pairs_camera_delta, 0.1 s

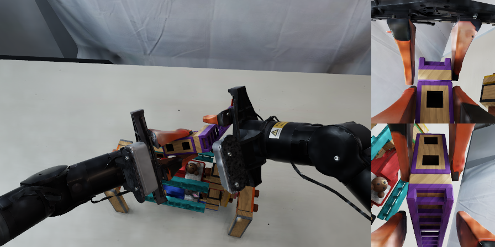R 52 20 521, -61 -4 79, -22 -95 -22, 44. L 2 37 512, 90 -29 33, 23 95 21, 31. Camera 758, 0 -55 -83

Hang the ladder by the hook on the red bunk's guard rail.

R: position x=+29 y=+6 z=-25 rotation rx=-6.1 ry=-0.6 rz=+8.0 grip=+1 | L: position x=+2 y=-15 z=+4 rotation rx=-2.3 ry=-2.5 rz=-2.8 grip=-31
